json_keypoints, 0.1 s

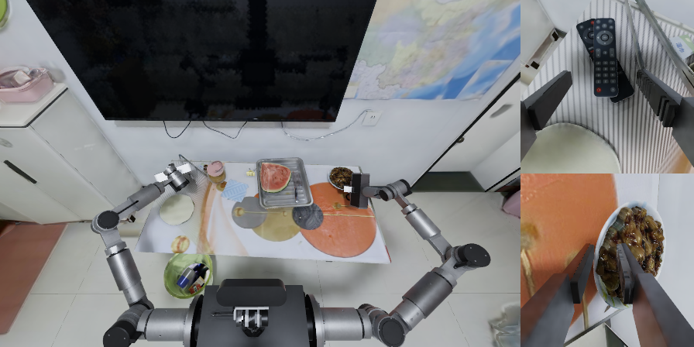R 593 -465 105, 63 11 -77, 78 -7 63, 20. L 675 438 117, 55 29 -79, 46 -89 0, 56. Camera -46 -18 1027, 63 0 -78, 0 -100 0
{"right": {"points": [517.6, -478.6, 196.6, 578.1, -464.0, 92.1, 608.7, -466.7, 116.9]}, "left": {"points": [609.0, 404.1, 211.0, 692.3, 404.8, 116.7, 657.1, 471.8, 116.5]}}

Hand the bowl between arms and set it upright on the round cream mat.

{"right": {"points": [514.3, -522.9, 179.8, 575.4, -509.3, 75.6, 604.6, -506.4, 100.1]}, "left": {"points": [609.0, 404.0, 210.8, 692.3, 404.7, 116.5, 657.2, 471.7, 116.3]}}
